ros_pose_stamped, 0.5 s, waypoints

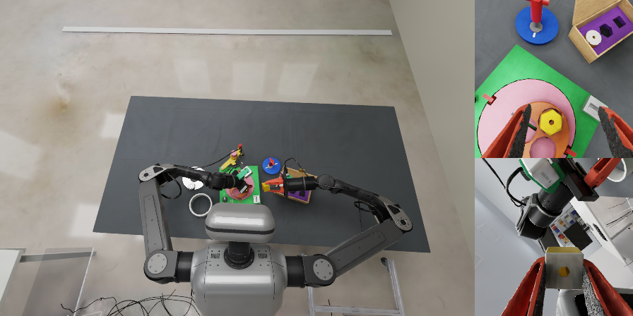R 306 -116 321, -5 98 -20, -64 -19 -74, 29. L 367 -28 169, 23 -57 -79, -80 -58 18, 60. Camera 78 5 1225, 37 1 -93, 3 -100 0
right_pose: {position: {x: 0.3057, y: -0.1155, z: 0.3214}, orientation: {x: -0.735, y: 0.250, z: 0.233, w: 0.586}}
right_gripper: {position: 0.0291}
left_pose: {position: {x: 0.3667, y: -0.0285, z: 0.1685}, orientation: {x: 0.855, y: -0.405, z: 0.239, w: 0.217}}
left_gripper: {position: 0.0596}

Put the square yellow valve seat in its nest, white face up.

right_pose: {position: {x: 0.3058, y: -0.1155, z: 0.3214}, orientation: {x: -0.735, y: 0.250, z: 0.232, w: 0.586}}
right_gripper: {position: 0.0224}
left_pose: {position: {x: 0.3562, y: -0.0123, z: 0.1126}, orientation: {x: 0.853, y: -0.493, z: 0.152, w: 0.084}}
left_gripper: {position: 0.0605}
